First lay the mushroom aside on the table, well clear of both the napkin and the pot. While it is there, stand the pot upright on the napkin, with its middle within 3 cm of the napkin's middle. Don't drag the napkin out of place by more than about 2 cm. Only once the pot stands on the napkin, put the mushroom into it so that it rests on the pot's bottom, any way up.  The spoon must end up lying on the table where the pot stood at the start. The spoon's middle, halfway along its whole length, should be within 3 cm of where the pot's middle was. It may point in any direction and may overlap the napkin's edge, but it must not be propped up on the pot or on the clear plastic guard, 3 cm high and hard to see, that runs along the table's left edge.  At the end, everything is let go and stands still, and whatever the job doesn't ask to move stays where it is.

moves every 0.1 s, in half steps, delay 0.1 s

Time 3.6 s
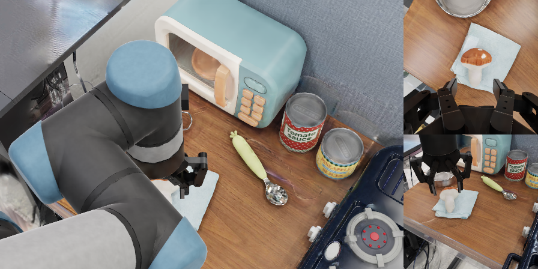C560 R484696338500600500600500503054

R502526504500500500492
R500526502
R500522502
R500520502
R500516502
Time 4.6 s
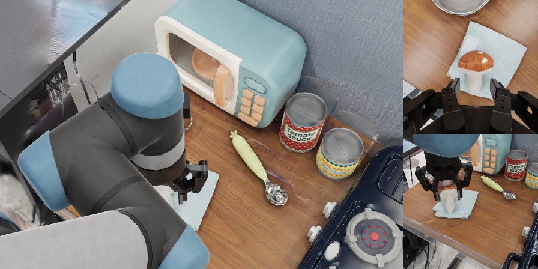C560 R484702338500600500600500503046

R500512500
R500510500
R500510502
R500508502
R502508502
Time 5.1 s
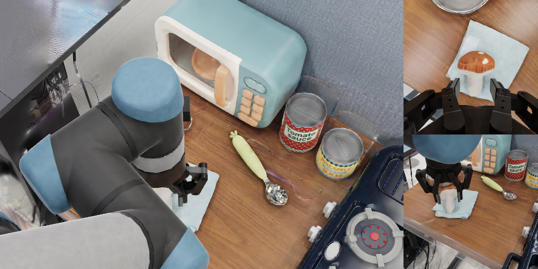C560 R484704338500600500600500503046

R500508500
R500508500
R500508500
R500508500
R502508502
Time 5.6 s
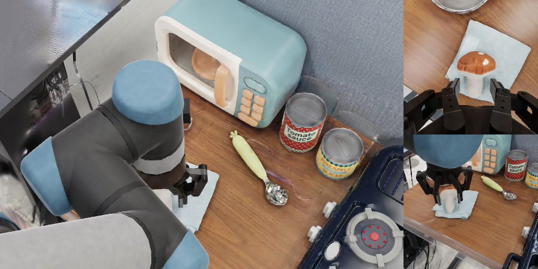C560 R484705338500600500600500503046

R502508502
R502506502
R500504500
hold
hold
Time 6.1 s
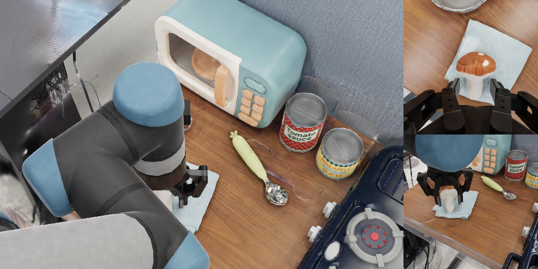C560 R484706338500600500600500503046

hold
hold
hold
R500500500500500498460
R500500500500500498460
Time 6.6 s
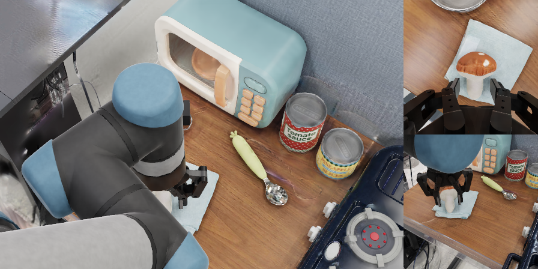C560 R484706338500600500600500503046

R500500500500500500460
R500500500
R500500500500500500467
R500500500500500500477
R500500500500500500478
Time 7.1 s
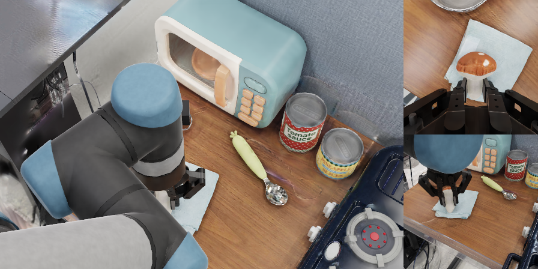C560 R484706338501600500600499503022

R502500500500500500479
R500500500500500500479
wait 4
R500488500
R500476500
R500464500
R502466502
R502462502
R502458502
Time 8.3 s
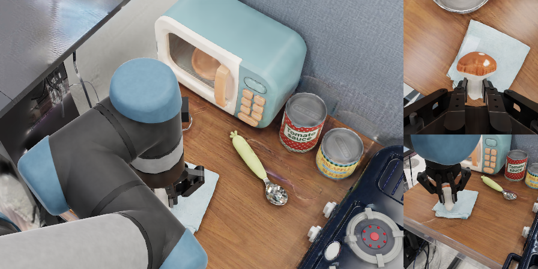C560 R484704338500600500600500503020

R502458502
R502466502
R502474502
R502484504
R502490504
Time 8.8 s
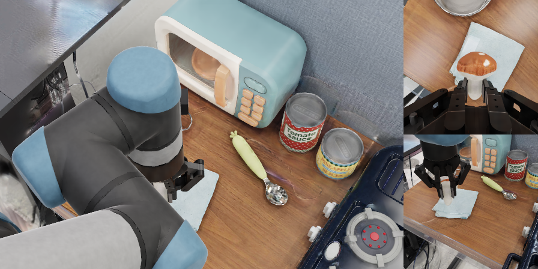C560 R483699338500600500600500503020

R504492504
R502494504
R502496502
hold
hold
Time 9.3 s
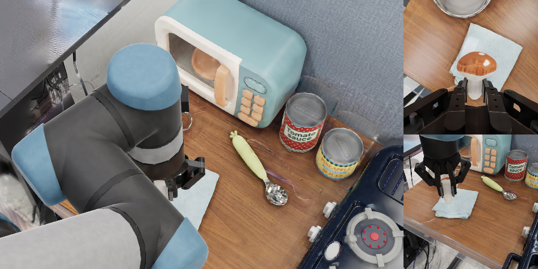C560 R484698338500600500600500503020

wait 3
R512502497500494500490
R523502492498488502490
R527502491498486502490
R533502489498482502490
R539502486500480502490
R539502486500480500490
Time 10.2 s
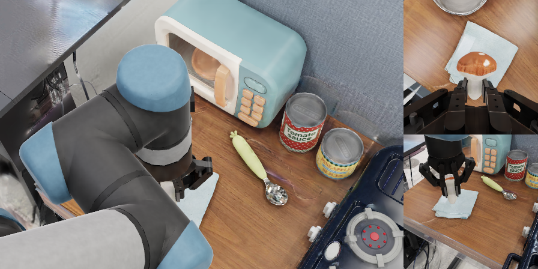C560 R487698337500600500600500509020

R543502484500480500490
R545502484500478500490
R543502486500480500490
R545504485500478500490
R547504485500478500490
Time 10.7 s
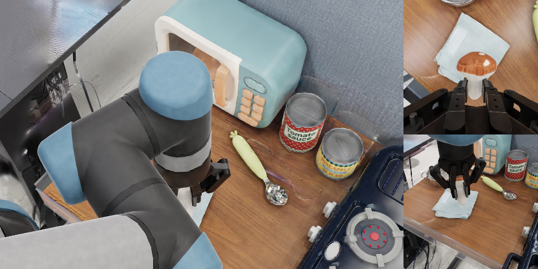C560 R493698335500600500598500519020

R545504485500478500490
R547502485500478500490
R547502483500478500490
R545502485500480500490
R547502483500480500490
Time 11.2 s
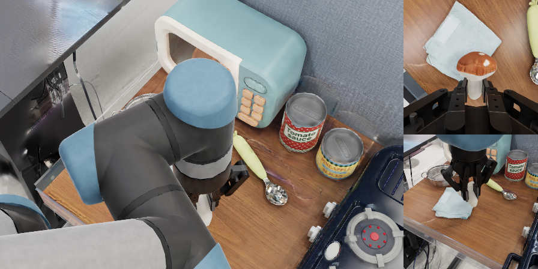C560 R499698333500600500595500530020

R547502483500480500490
R545502485500480500490
R545502485500478500490
R547504485500478500490
R545504485500478500490
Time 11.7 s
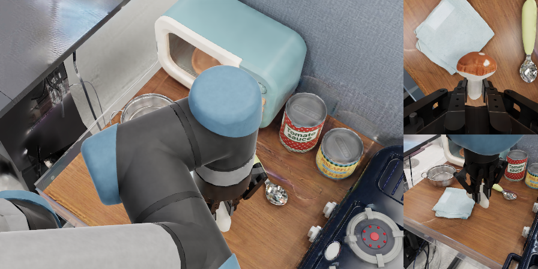C560 R506698331500600500591500540020

R547504483500478500490
R547502483500478500490
R545502484500480500490
R545502485500480500490
R547502485500478500490
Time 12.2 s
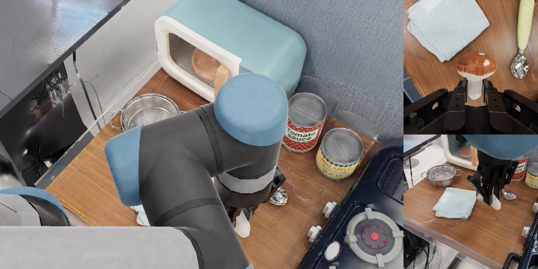C560 R513699328500600500586500551020

R545504485500480500490
R545506485500478500490
R545508484500478500490
R545510484500478502490
R539520486500482502490
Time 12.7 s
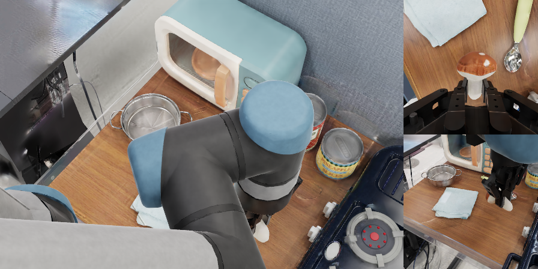C560 R519699326500600500580500560020

R535528488500484502490
R529536491500488500490
R523536492500490500490
R516540494500494500490
R510546495
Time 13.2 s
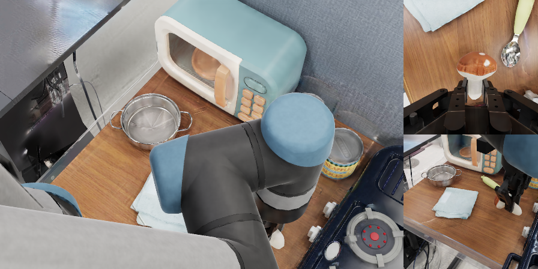C560 R524703325500600500575500566020

R504538496
R500530496
R498520496
R496512496500500500520
R496508496500500502520
